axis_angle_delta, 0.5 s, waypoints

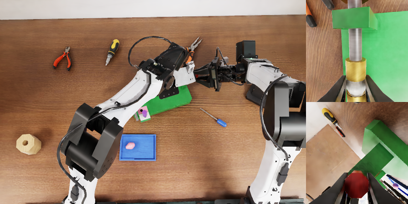R 443 -114 82, 16 91 -39, -67 -19 -72, 23. L 415 -19 86, 36 -14 -92, -91 -28 -31, 21. Camera 39 34 883, 36 0 -93, -2 -100 -1

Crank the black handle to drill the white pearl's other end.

right position: 0.0 0.3 0.0; rotation: -0.96 0.18 -0.20 2.6; gripper: 3.8
left position: -0.1 -0.1 0.0; rotation: -0.70 -0.13 -0.70 1.5; gripper: 3.6
